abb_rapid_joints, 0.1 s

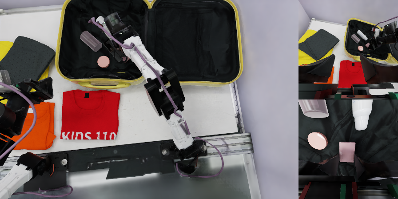R joints 25 132 113 -48 -3 -10, 460 -80 56, 35 22 -91, 59 -81 3, 51. L joints -29 48 44 -14 -23 -21, 294 207 254, 96 -7 -28, -1 -97 23, 91. Camera 66 -159 885, 20 -2 -98, -10 -100 0
T_ROB_R: MoveAbsJ [25.5,131.5,112.9,-47.9,-2.6,-10.0], vmax, fine, tool0;
T_ROB_R: g_MoveTo 51.5;
T_ROB_L: MoveAbsJ [-29.0,48.0,44.1,-14.1,-23.1,-21.2], vmax, fine, tool0;
T_ROB_L: g_MoveTo 90.6;

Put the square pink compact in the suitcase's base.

T_ROB_R: MoveAbsJ [25.1,132.8,114.1,-43.0,-6.3,-11.9], vmax, fine, tool0;
T_ROB_R: g_MoveTo 37.2;
